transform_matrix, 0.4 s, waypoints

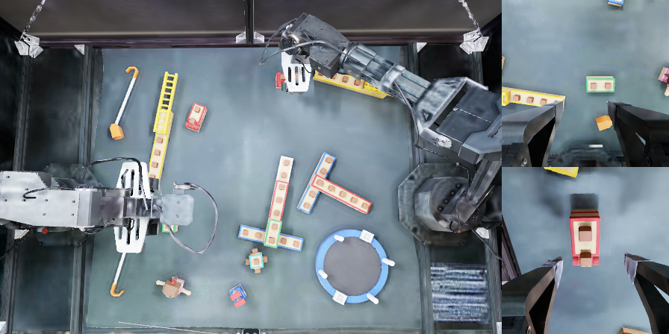R 314 -98 66, 1 -2 -100, -100 -1 -1, 58. L -3 182 204, 0 -17 -99, -100 1 -1, 43. Camera 0 -7 853, 11 1 -99, 0 -100 -1
right matrix: 0.007 -1.000 0.011 0.314 -1.000 -0.007 -0.020 -0.098 0.020 -0.011 -1.000 0.066; gripper: 0.058
left matrix: -0.015 -1.000 0.003 -0.003 -0.986 0.014 -0.165 0.182 0.165 -0.005 -0.986 0.204; gripper: 0.043

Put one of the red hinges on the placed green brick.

right matrix: -0.004 -1.000 -0.001 0.324 -1.000 0.004 -0.017 -0.104 0.017 0.001 -1.000 0.014; gripper: 0.060
left matrix: -0.015 -1.000 0.003 -0.003 -0.986 0.015 -0.166 0.182 0.166 -0.006 -0.986 0.204; gripper: 0.044
